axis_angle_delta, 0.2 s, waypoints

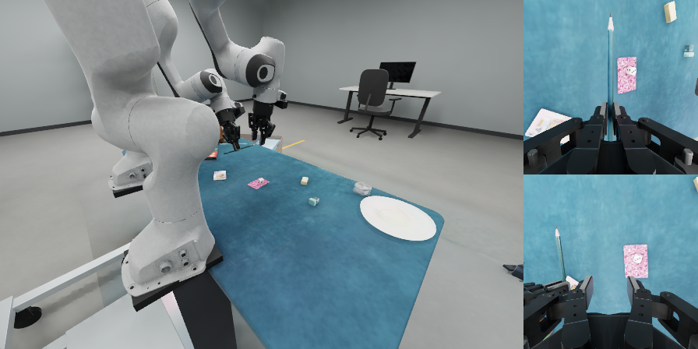R 381 -56 193, -4 20 -98, 6 -98 -20, 40. L 337 48 137, 2 -52 -86, 8 -85 52, 6. Camera -63 -669 450, 53 70 -49, 80 -60 0

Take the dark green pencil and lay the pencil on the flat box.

right position: -0.9 -2.7 -0.2; rotation: -0.96 -0.17 -0.22 11.2; gripper: 4.0
left position: -0.4 6.0 -1.0; rotation: 0.52 0.23 0.82 13.9; gripper: 0.0
